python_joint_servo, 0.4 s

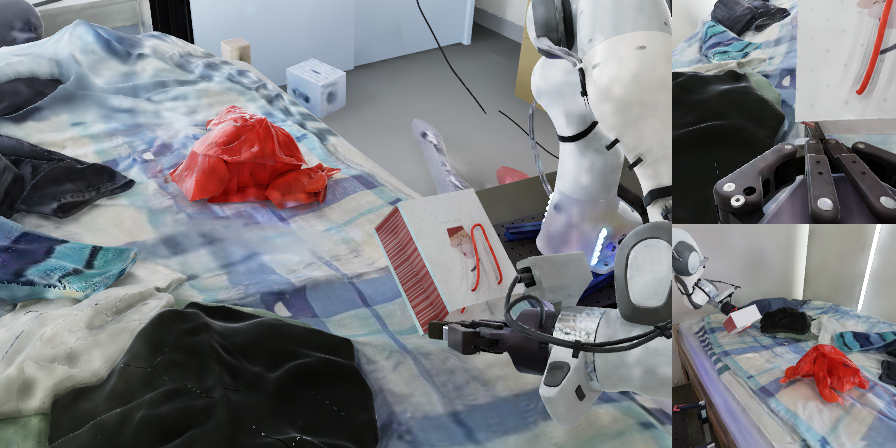R joints 35 35 26 -94 -69 76 -17, 508 327 82, 48 -80 -35, -85 -32 -42, 1. Camera 921 942 735, -33 -76 -56, -92 40 1
arm.servo_j([0.606, 0.617, 0.459, -1.643, -1.210, 1.327, -0.298])
arm.gripper.move(0.001)

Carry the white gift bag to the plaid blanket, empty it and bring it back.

arm.servo_j([0.650, 0.701, 0.432, -1.578, -1.241, 1.272, -0.317])
arm.gripper.move(0.000)
